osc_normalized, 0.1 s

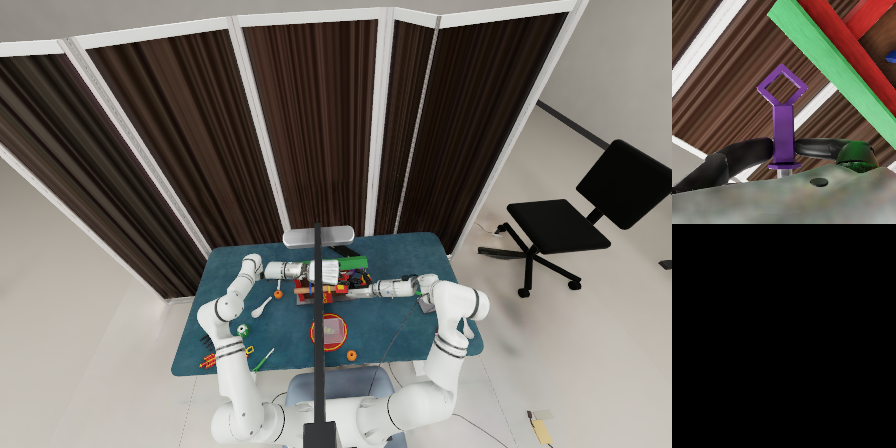R 451 -98 389, 99 14 -5, -14 72 -68, 15, tips 2 106 106, -9 119 135, -14 82 80, -29 82 69, -48 84 66. L 375 -39 441, -3 -47 -88, -29 -84 46, 42, tips -4 93 116, 13 129 139, 14 82 76, 29 81 63, 47 85 58. Camera -106 -20 1255, 69 -2 -73, -7 -100 -4

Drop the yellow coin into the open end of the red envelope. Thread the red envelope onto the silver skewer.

[0.000, 0.002, 0.002, 0.013, -0.038, 0.038, 1.00, 0.000, 0.000, 0.000, 0.000, 0.000, 0.000, 0.000, 0.000, 0.000, 0.000, 0.000, 0.000, 0.000, 0.000, 0.000, 0.000, 0.000, 0.000, 0.000, 0.000, 0.000, 1.00, 0.000, 0.000, 0.000, 0.000, 0.000, 0.000, 0.000, 0.000, 0.000, 0.000, 0.000, 0.000, 0.000, 0.000, 0.000]
